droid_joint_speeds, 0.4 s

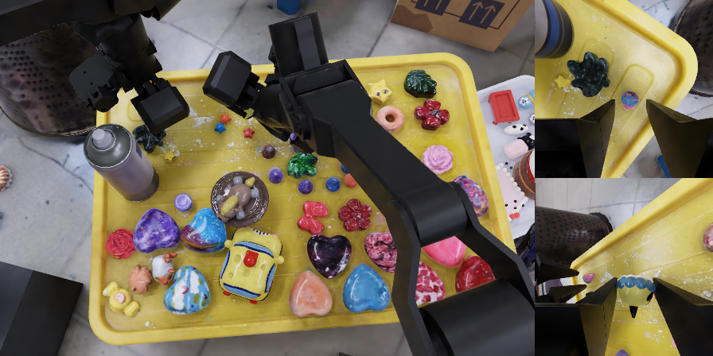R joints 33 113 74 -16 -20 46, 373 1 53, 27 58 -77, -3 -79 -61, 36. L joints -24 121 95 -66 0 -162, 360 151 38, -4 2 -100, 67 74 -1, 35. Camera 70 -109 679, 31 8 -95, 24 -97 0

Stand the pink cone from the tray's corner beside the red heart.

[-0.12, 0.27, 0.64, -1.04, -0.04, 1.54, 0.66, 0.01, 0.04, -0.12, 0.16, 0.01, 0.00, 0.59]
